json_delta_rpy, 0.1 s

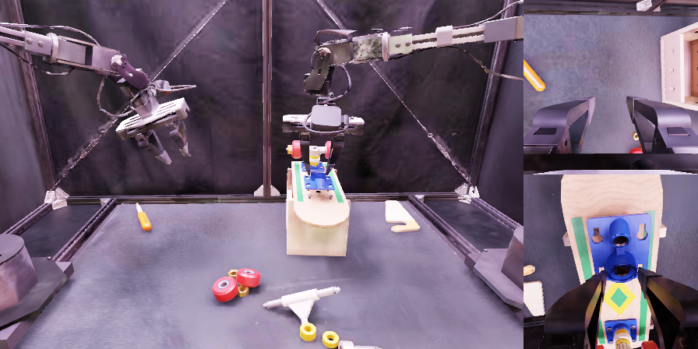R 172 -96 187, 0 1 -100, 14 99 1, 29. L 245 202 196, 32 -38 -87, -15 -92 35, 36. Camera -467 43 409, 94 -4 -34, -4 -100 0

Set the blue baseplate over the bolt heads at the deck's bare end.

{"right": {"position": {"x": -0.6, "y": 0.0, "z": 0.4}, "rotation": {"roll": 0.1, "pitch": -0.1, "yaw": -0.1}, "grip": 0.00}, "left": {"grip": 0.60}}
